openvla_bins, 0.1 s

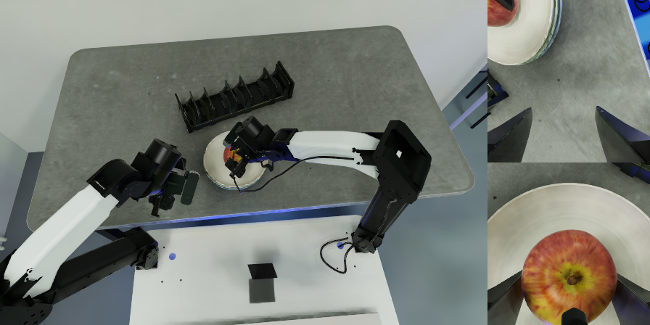R -23 -17 871, -48 11 87, 55 -74 39, 68. L -174 45 746, 14 4 99, -29 96 0, 54. Camera 831, -1 -46 -89

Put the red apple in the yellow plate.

128 129 129 128 128 128 127 128 128 128 128 128 128 147
